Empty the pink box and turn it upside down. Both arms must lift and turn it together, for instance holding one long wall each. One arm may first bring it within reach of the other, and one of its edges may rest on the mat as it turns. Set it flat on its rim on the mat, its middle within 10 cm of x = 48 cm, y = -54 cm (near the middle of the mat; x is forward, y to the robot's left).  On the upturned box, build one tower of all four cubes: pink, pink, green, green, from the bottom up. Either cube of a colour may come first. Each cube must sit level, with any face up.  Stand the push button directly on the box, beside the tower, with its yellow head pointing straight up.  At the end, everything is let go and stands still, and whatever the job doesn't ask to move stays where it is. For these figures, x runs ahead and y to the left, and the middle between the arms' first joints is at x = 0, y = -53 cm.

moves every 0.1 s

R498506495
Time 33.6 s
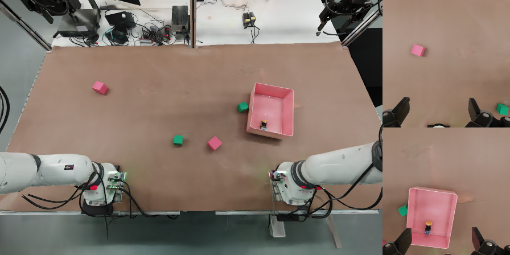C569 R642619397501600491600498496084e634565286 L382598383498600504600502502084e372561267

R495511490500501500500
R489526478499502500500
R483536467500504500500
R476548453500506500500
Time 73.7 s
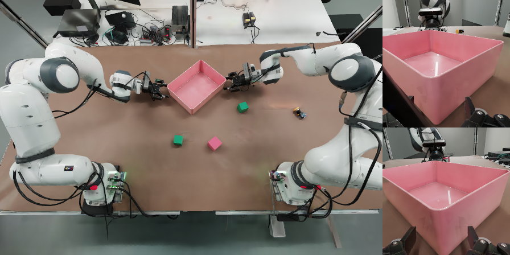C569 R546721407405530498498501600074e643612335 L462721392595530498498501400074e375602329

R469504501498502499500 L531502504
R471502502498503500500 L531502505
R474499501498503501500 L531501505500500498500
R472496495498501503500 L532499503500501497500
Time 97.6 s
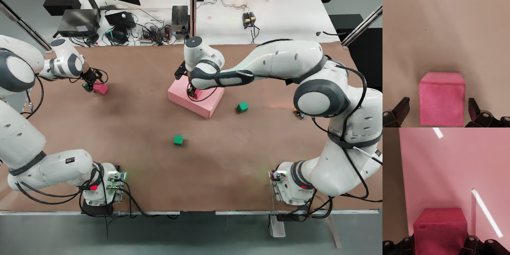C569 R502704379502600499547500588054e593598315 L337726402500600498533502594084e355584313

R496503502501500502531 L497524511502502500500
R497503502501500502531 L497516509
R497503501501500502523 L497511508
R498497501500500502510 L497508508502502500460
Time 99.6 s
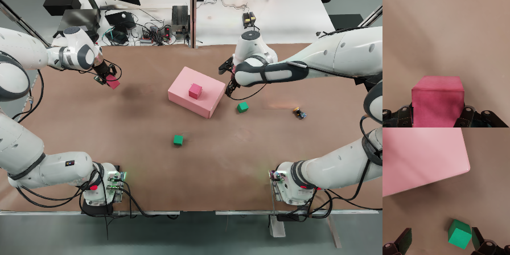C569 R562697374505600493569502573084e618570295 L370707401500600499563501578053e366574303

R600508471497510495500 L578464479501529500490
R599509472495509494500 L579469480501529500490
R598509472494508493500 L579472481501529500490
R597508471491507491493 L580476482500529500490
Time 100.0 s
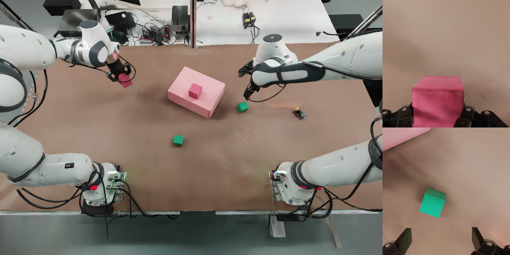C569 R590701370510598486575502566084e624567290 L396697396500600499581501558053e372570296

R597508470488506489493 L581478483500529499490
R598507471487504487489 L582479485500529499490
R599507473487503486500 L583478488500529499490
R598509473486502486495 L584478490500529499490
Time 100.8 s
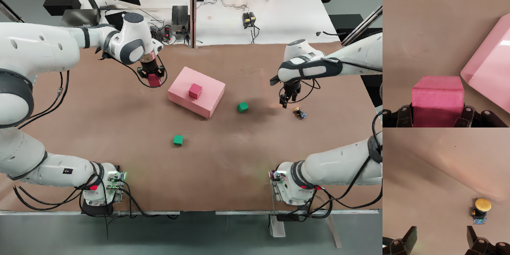C569 R646706357533584456580501560072e633570297 L446683385498600501600502508053e383570294

R592516484478500483500 L592488498498529497490
R583519486479500484500 L594488499498529497490
R575522488481500486500 L595488499497529497490
R554523490486499490500 L594488499497529497490
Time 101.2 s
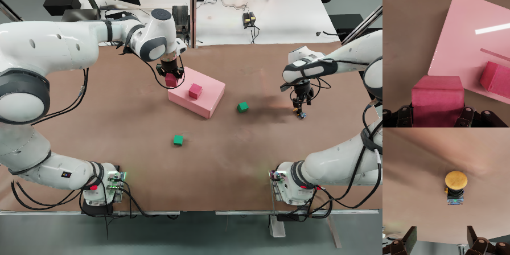C569 R670711353543568441580501559072e637578310 L472677381498600502598503481053e391576300

R538523493490499493500 L594489499497528497490
R521515495494498495500 L582497501497525497490
R512505496496498497500 L571505502497521497490
R507498496498498497500 L549519506496515497490
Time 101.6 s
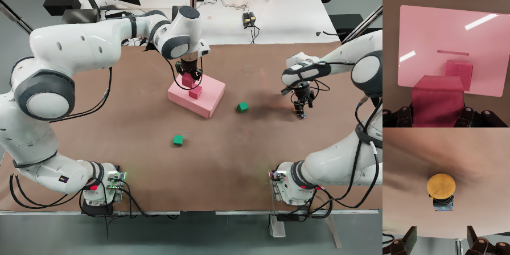C569 R676717353545563437580502559072e638584317 L494674378498600502591503460053e401584306

R506495496 L532529508496510497490
R505495495 L517532509496507497490
R505495494 L509530509497505497490
R505496494 L508519509498504497490
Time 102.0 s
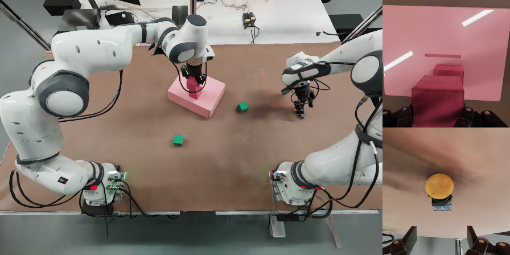C569 R677717353546563437580501559072e638584317 L498682378497600500590503456053e405590310

R505496493 L508510508499504496490
R505496494 L508504507500504496490
R505496493 L508502507500504496490
R505496493 L507502507499503497490
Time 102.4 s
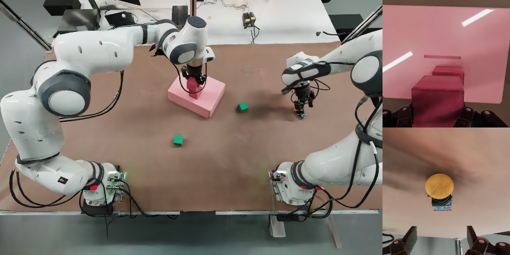C569 R677717353546563437580501560072e638584317 L499684379497600500590502456053e405590311

R505496493 L507502506499503497490
R505496493 L507502506499503497490
R505496493 L507503505499503497490
R503497494 L507503505499503497490
R501498494 L507503505499503497490
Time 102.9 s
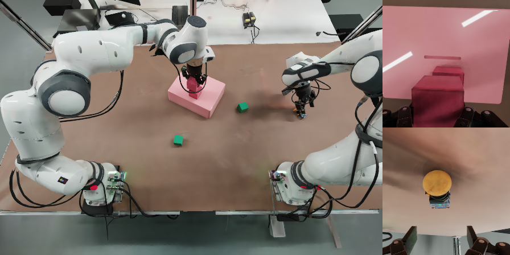C569 R678716353548561437580501561072e638584317 L499683379497600500590502456053e405591311

R500499495 L507503505499503497490
R499499495 L507503505499503497490
R499499495 L506503505499503497490
R499499495 L506504504499502497490
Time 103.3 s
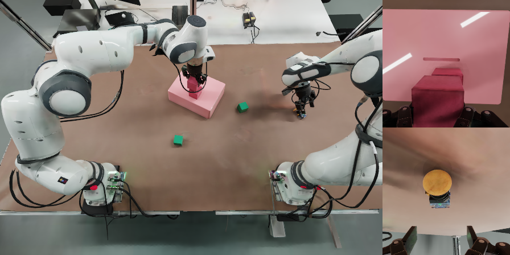C569 R678716353548561437579501561072e638584317 L499683380498600500589502454053e405591311

R499499495 L504503502
R499499495 L503502501
R499499496 L502501500
R500498497
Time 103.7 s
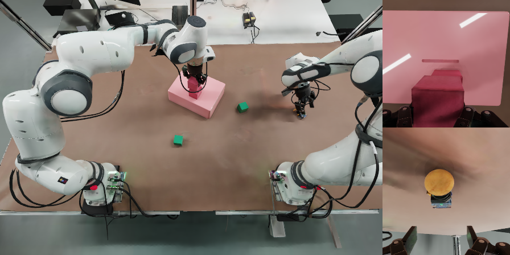C569 R678716352548560436579501561072e638584317 L500684380499600500589501454053e405592311

R500498498
R501498499
R501498499
R501498500
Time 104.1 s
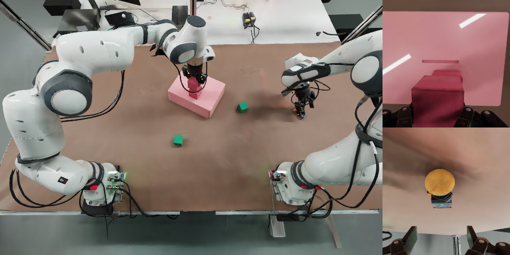C569 R678716352548560436579501561072e638584317 L500684381500600500588501453053e405592311

R500498500
R500498500 L501500498
R500498500
R500498500
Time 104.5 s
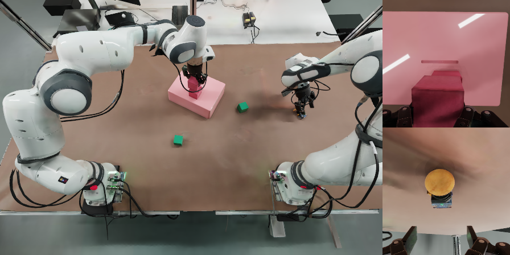C569 R678716352548560436579501561072e638584317 L500684381500600500588500453053e405592312

R501498500
R501498499
hold
hold
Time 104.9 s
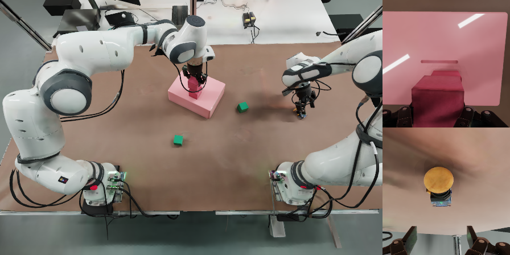C569 R678715352548561437580500560072e638584316 L500684380500600500588500453053e405592312

hold
hold
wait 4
R500505501 L501502493
R500508501 L502503488
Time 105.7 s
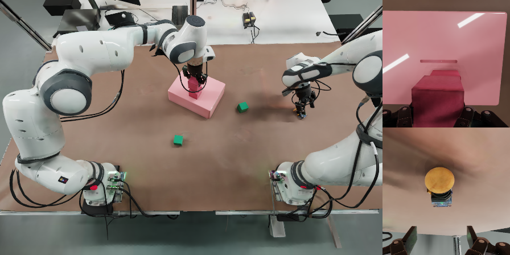C569 R678716352548561437579500561072e639584316 L501684380501600499588499453053e405592312

R501516500500501500500 L501506489
R501524500 L500507491
R502531500500502500500 L498507495
R503537500 L497507497
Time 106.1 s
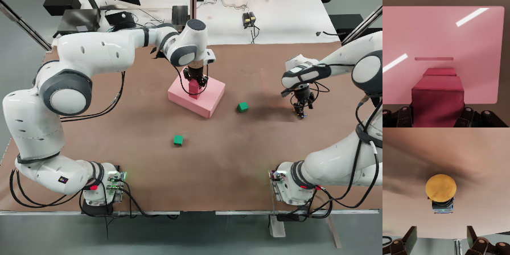C569 R677720351547562438580500560072e639585317 L502686378501600498588498452053e405592312

R504537501 L497507498
R505534502498502500500 L497508499
R505528504 L497506500
R505522507 L496505501
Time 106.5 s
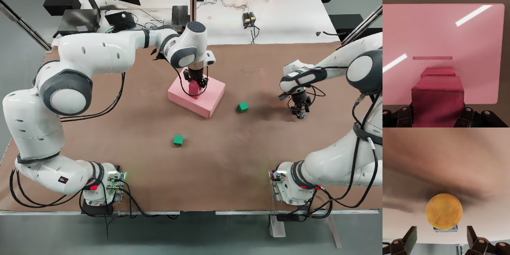C569 R677727350546563437580501560072e640588321 L502688377501600498588498452053e405592312

R505516509 L497504501501498501531
R504512508 L497503501501498501531
R504510508499501499460 L497503501501498501531
R504509507499501499460 L497503501501498501524
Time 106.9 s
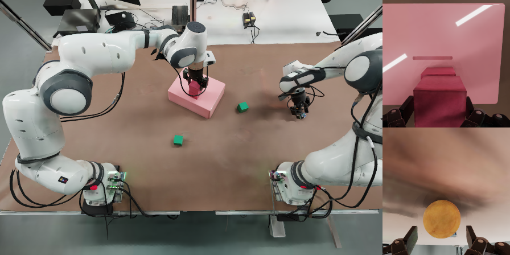C569 R678729350546563437580501559062e640590322 L502688377501600498588498452079e405592312

R504509506499501499460 L497499502501498501512
R504510506499501499460 L497494502
R504510506499501499461 L498482501
R504510506499501499468 L499471501
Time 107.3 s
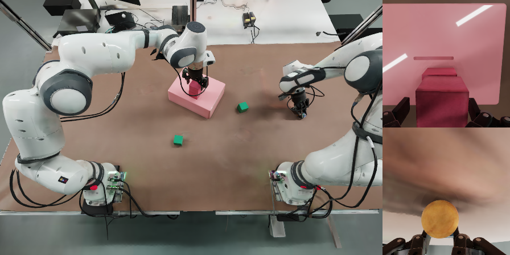C569 R678729350546563437580501559032e640590322 L502688378501600499588498452084e405591311

R504510506499501499468 L497461496
R504510506499501499468 L494455489
R503505505 L487464472500496502500
R502500504 L481475459500494502500
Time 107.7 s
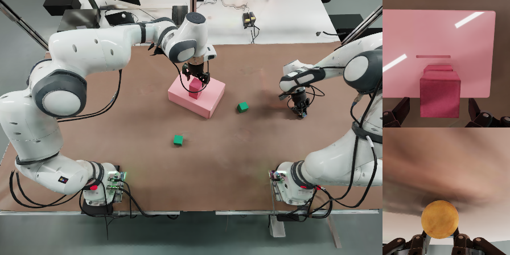C569 R679729351546562436581500559032e640590322 L502678375502600499588497453084e403588308

R493489504501499501490 L471494440500492503500
R485477505502497503490 L463509427501490503500
R465467509506493507490 L458518419502489503500
R447458512510489511490 L453521416502488503500
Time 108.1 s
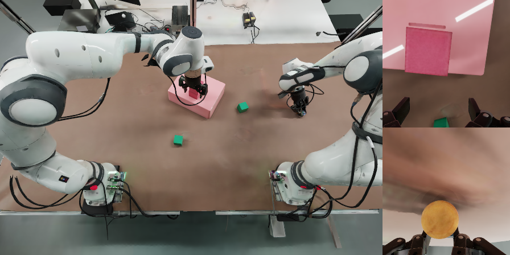C569 R675727355547565440579500561032e639588321 L498681356502600496592497461084e398578299

R426454513514485515490 L451522417503488503500
R413452510517483518490 L451522421503488502500
R408453506517482521490 L454528426504488502500
R409455504517482522490 L456533431504488502500
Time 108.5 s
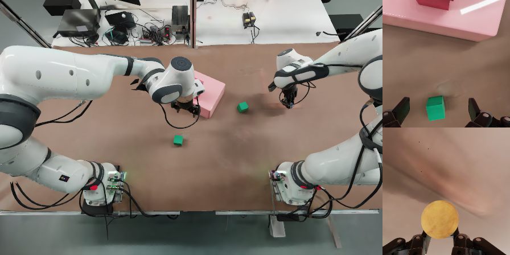C569 R651718365543581460568500573032e633577309 L488691332501600496595498470084e393569285

R412458503515482522490 L460541437504488502500
R415460505514481522490 L465547441504488501500
R415463506513481523490 L472548451503489501500
R415464507513481523490 L477548459503491501500
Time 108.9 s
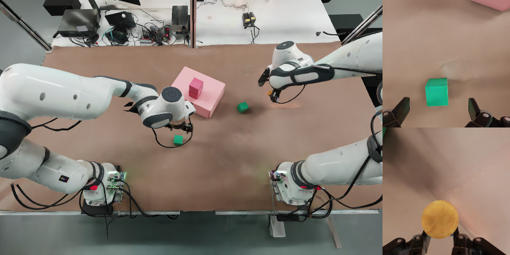C569 R624709371528594481553501585032e629569295 L479706314501600496598499482084e392567280

R415467508512481524490 L484539474503494501500
R416469509511481523490 L492533485503497500500
R415473509510481524490 L499521494
R415476510509481524490 L502512499
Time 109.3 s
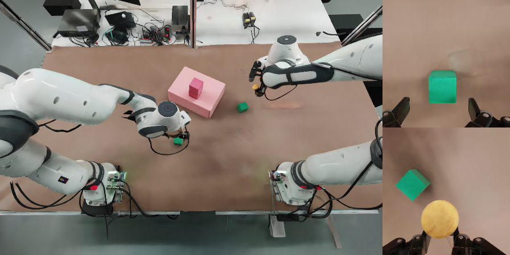C569 R597702377506600496536502593032e627567289 L475716308501600497599499486084e394568282

R414479511508481525490 L503505502
R413481513507481525490 L504501502
R411481517506481525490 L504499502503500501500
R408483520505481525490 L504499502503500501500
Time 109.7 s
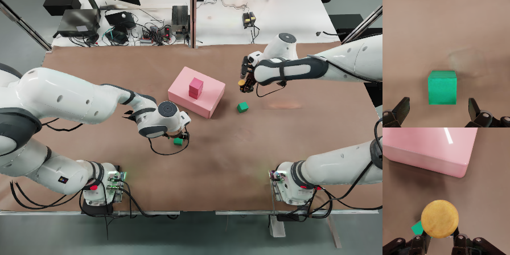C569 R572697381481598502518501598032e625567289 L475717308501600497599499486084e394569283

R405487523503481526490 L504499502503500501500
R404489525501481527490 L504499503
R410494525500482526490 L503499503
R417497525500483525490 L503499503
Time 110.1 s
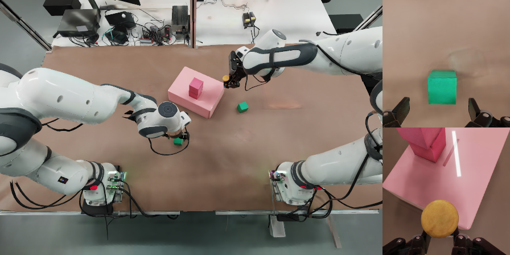C569 R546694387458591499499501600032e623572299 L475717307501600497599499487084e395569283

R436506520500487520490 L504499503
R451512515500491516490 L504499503
R469515509500494511490 L504499503
R479514504500497507490 L504499502
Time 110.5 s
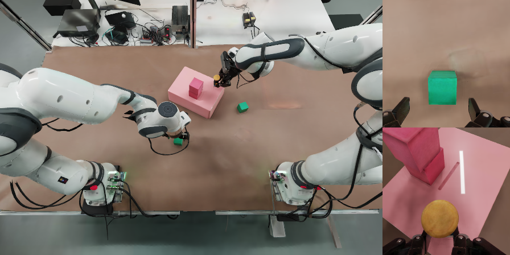C569 R534700392447585494491501600032e623580311 L475717308501600498599499487084e395569283

R486505501500498505490 L504499502
R488497499501498504490 L504499502
R489491499501498504490 L503499502
R490489498501498504490 L503499502
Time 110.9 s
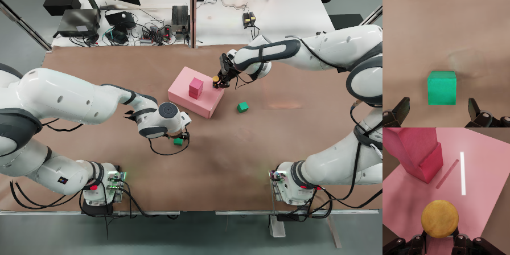C569 R533703392447584493490502600032e623582314 L475717308500600498599499486084e395569283

R490489498501499503490 L503499502
R491490497501499503490 L503499502
R491490497501499503490 L503499502
R491490497501499503490 L503499502
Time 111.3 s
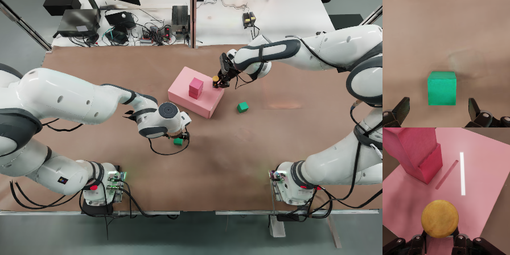C569 R533703392446584494490501600032e623582314 L475717308500600499599499486084e395569283

R491490496501499503490 L503499501
R491490496501499503490
R493491497501498503490
R495492497
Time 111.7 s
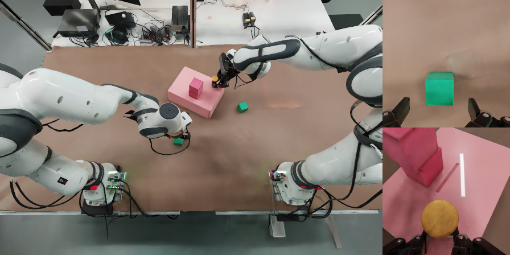C569 R532702392446584494490501599032e623582314 L476716308501600500599499486084e395569283

R496493498
R496493498
R496493498
R496493498
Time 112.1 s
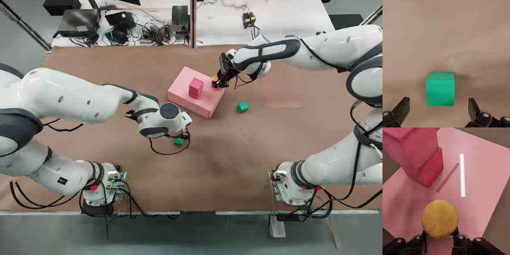C569 R532702392445584494490501599032e623582314 L476717308500600500599500486084e395569283

R496493498
R497493498
R499495498
R500496498
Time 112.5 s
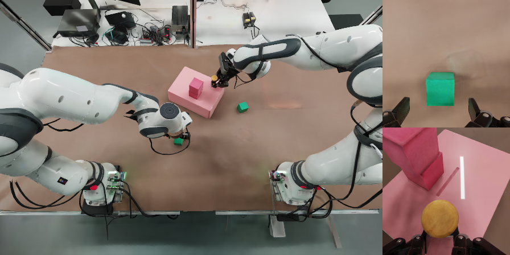C569 R530701392444583494489500599032e623582314 L476717308500600500599500486084e395569283

R501497498
R501497498
R501497498
R501498497
R501498497
R502501497 L500503501
R503504497 L500507501
R504507497 L500515502
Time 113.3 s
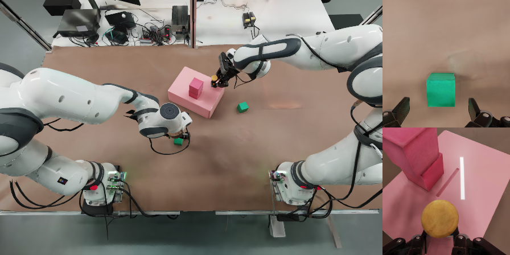C569 R530701392444582494489500599032e623582314 L475717308499600500599501486084e396569284

R504510497 L502523501
R504513497 L504530500
R504515497 L507534499
R503514497 L508532498
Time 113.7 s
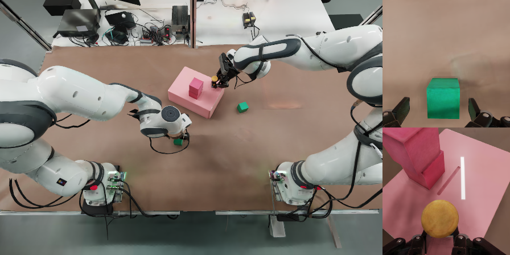C569 R531702392444582493488500599032e623582314 L474725309498600501599502486084e399572289

R503512498 L508529498
R503510499500501499540 L507522499
R502508499500501499540 L506516499
R502508499500501499540 L506509499500500498460
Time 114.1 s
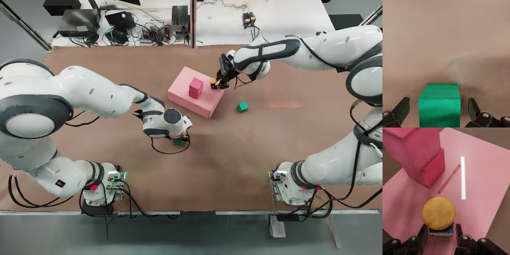C569 R531703392444582493488500599047e623583315 L475732309498600499599502486084e403577294

R502508499500501499535 L505504499500500498460
R502508499500501499522 L505501499500500498460
R502508499500501499509 L504500499500499498460
R504504499 L504500499500499498460
